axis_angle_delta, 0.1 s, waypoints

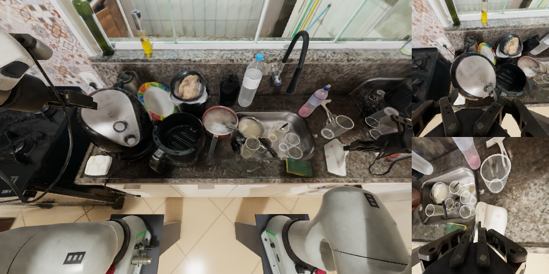R 331 -633 132, 28 23 -93, -12 -96 -27, 9. L 347 361 398, 49 -1 -87, -3 -100 0, 88. Camera 67 0 716, 49 0 -87, 0 -100 0

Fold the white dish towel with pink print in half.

right position: 0.1 -5.4 -5.2; rotation: 0.99 -0.12 -0.04 2.9; gripper: 0.0
